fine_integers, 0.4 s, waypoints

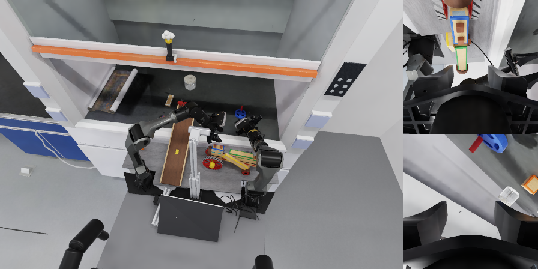R 393 -208 122, 92 34 -18, -38 68 -63, 58. L 188 -84 196, 4 -59 -80, 100 -1 6, 55. Camera -461 -101 1108, 57 10 -82, 17 -98 1
39321,-20757,12200,-8834,15225,-2482,5803,18786,-8372,19564,18634,18113,-5523,5528

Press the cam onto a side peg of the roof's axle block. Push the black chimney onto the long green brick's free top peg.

40366,-18396,11318,-7918,16169,-970,5706,20947,-7993,25491,16969,17526,-4590,5638
